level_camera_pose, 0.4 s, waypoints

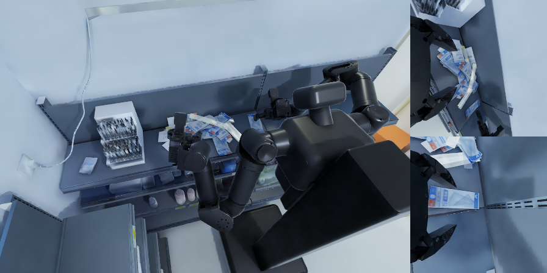R 360 970 869, -10 89 45, 99 6 11, 103. L -84 790 632, 10 58 81, 99 2 -13, 103. Camera 1027, 0 80 60, 100 0 0
R590742467490589545599506511103 L479697408510558581599502487103

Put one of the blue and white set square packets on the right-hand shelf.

R583741471498587548600500505103
